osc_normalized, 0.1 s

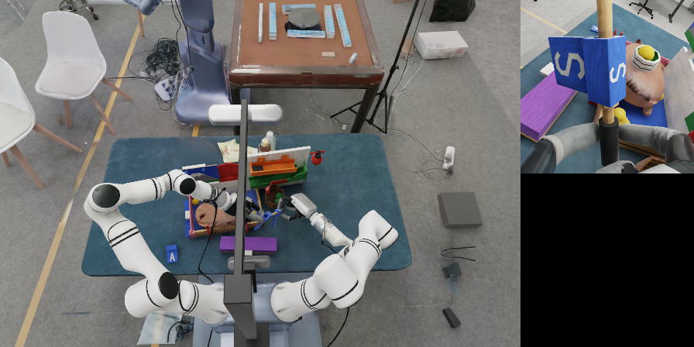R 358 -120 156, -8 88 -48, 89 28 36, 15, tips 3 99 117, -12 115 149, -15 79 83, -30 81 74, -49 81 77. L 255 -43 327, -47 -88 5, 45 -28 -85, 43, tips 6 88 128, 26 126 147, 27 71 84, 38 80 72, 51 86 60. Camera -151 -24 1290, 52 -2 -85, -4 -100 0

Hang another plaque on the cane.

[0.000, 0.000, 0.000, 0.000, 0.000, 0.000, 1.00, 0.000, 0.000, 0.000, 0.000, 0.000, 0.000, 0.000, 0.000, 0.000, 0.000, 0.000, 0.000, 0.000, 0.000, 0.000, 0.007, -0.007, -0.015, 0.000, 0.000, 0.000, 1.00, 0.000, 0.000, 0.000, 0.000, 0.000, 0.000, 0.000, 0.000, 0.000, 0.000, 0.000, 0.000, 0.000, 0.000, 0.000]
